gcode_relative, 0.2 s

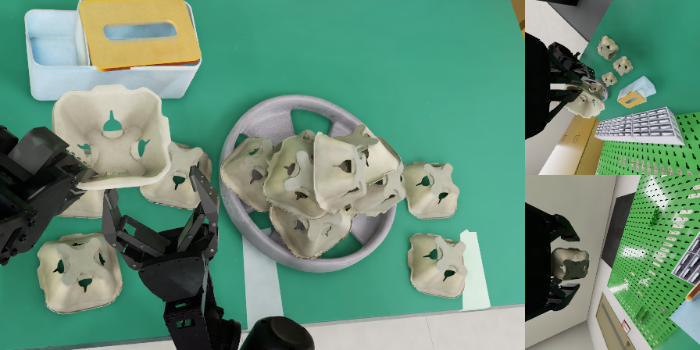R 428 67 257, 67 38 64, -4 88 -48, 84. L 397 150 326, 44 -54 -72, 59 -43 68, 12. Camera 149 203 887, 39 -35 -85, -13 -93 33

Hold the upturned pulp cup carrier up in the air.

T1 G91 G1 X-2.1 Y-5.6 Z2.6 A-17.1 B-1.5 C1.8 S84.6
T2 G91 G1 X0.0 Y47.9 Z0.3 A2.0 B0.5 C3.3 S0.0
